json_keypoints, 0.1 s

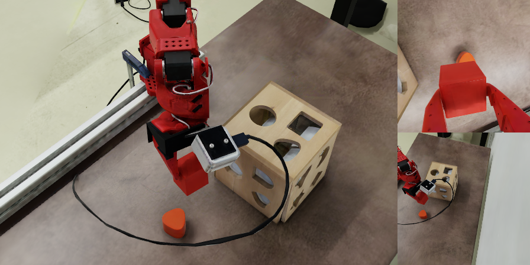R 196 -162 157, 25 -23 -94, -19 -96 19, 37. Camera 433 -380 696, -41 41 -82, 71 70 0
{"arm": {"points": [165.7, -134.3, 269.9, 201.6, -134.8, 151.9, 190.7, -189.5, 162.5]}}

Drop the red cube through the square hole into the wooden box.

{"arm": {"points": [182.3, -93.6, 300.0, 223.9, -109.4, 188.1, 221.0, -128.8, 191.5]}}
